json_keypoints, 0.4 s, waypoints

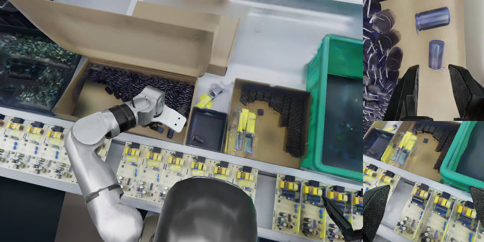R 161 -275 249, 72 34 -61, 38 -92 -6, 82. L 301 169 49, 0 1 -100, -97 23 0, 30. Camera 50 34 766, 36 9 -93, 22 -98 -1
{"right": {"points": [74.7, -315.7, 321.7, 141.9, -228.3, 252.1, 180.7, -322.6, 246.0]}, "left": {"points": [300.7, 167.5, 168.6, 276.6, 175.0, 48.7, 324.8, 163.6, 48.6]}}

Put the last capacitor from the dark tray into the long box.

{"right": {"points": [74.7, -315.7, 321.8, 141.9, -228.3, 252.1, 180.7, -322.7, 246.1]}, "left": {"points": [294.7, 59.4, 199.9, 266.4, 67.4, 80.3, 319.7, 51.2, 79.6]}}
